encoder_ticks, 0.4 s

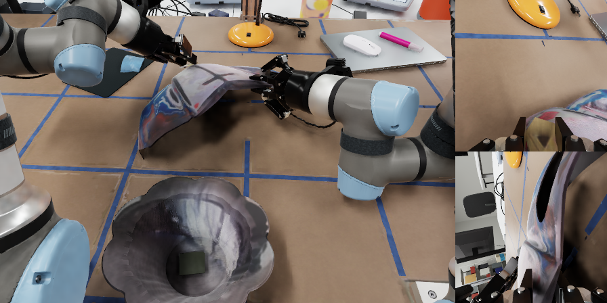R joints 99 -45 134 -245 -57 84, 507 -15 87, 67 66 -34, -33 -15 -93, 22. L joints -82 -118 -123 -3 50 12, 614 154 73, 44 -58 -68, -36 -81 46, 30. Camera -68 11 481, 68 5 -73, 6 -100 -1
3172,1531,3572,-745,1402,3004,22,1113,703,654,2017,2619,2182,30

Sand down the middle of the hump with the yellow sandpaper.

3172,1531,3572,-745,1402,3004,0,1121,695,664,1994,2605,2186,0
